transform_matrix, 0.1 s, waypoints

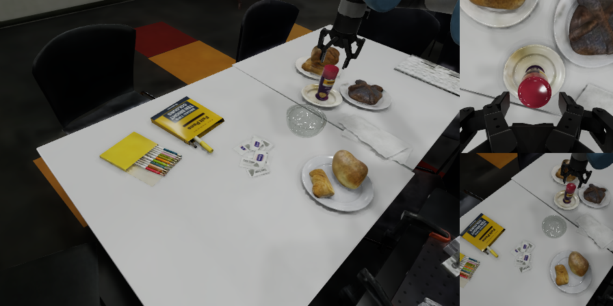R 766 -313 150, 0 0 -100, -91 -41 0, 64. Camera 253 530 608, 54 -46 -71, -59 -81 7
matrix: 0.411 -0.912 -0.003 0.766 -0.911 -0.411 0.004 -0.313 -0.005 0.000 -1.000 0.150; gripper: 0.064

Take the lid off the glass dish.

matrix: 0.409 -0.912 -0.004 0.765 -0.912 -0.409 0.005 -0.307 -0.006 0.001 -1.000 0.149
